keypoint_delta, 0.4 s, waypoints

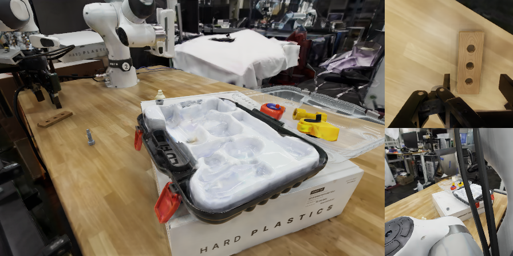R -501 250 634, 0 100 0, -95 0 32, 61. Camera 330, 0 50 87, 100 0 0

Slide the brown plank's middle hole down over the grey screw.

R497563507495500500504501498
